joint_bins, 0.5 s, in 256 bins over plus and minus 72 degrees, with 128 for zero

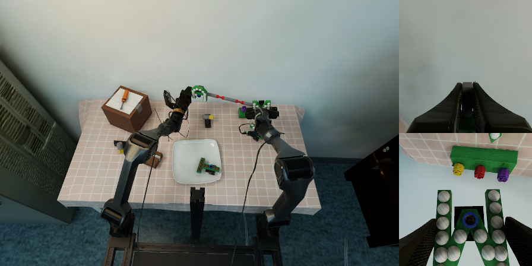R joints 8 98 -63 -82 20 -102, 483 -301 191, 82 -22 -53, 11 97 -23, 81. L joints -23 135 -92 -9 -47 -86, 606 46 185, 95 -32 8, -8 2 100, 12. Camera -190 -1 1019, 54 -1 -84, 1 -100 2

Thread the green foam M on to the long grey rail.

129 123 130 119 127 134 204 128 128 128 128 128 128 0
